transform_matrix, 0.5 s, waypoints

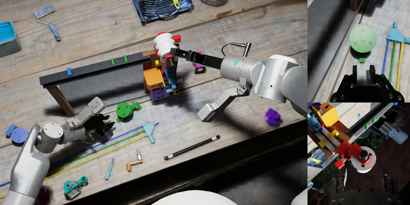R 477 -167 426, 72 47 -51, 3 71 70, 66. L 501 85 64, 25 -68 -68, -94 -35 1, 25. Camera 119 34 1067, 37 -12 -92, -31 -95 0
right matrix: -0.694 0.032 0.720 0.477 0.523 0.710 0.472 -0.167 -0.495 0.704 -0.509 0.426; gripper: 0.066
left matrix: 0.243 -0.937 0.252 0.501 -0.639 -0.349 -0.685 0.085 0.730 0.005 -0.684 0.064; gripper: 0.025

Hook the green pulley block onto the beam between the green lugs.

right matrix: -0.692 0.036 0.721 0.477 0.525 0.710 0.469 -0.166 -0.495 0.703 -0.510 0.426; gripper: 0.067
left matrix: 0.242 -0.938 0.249 0.511 -0.642 -0.347 -0.684 0.057 0.728 0.006 -0.686 0.042; gripper: 0.026
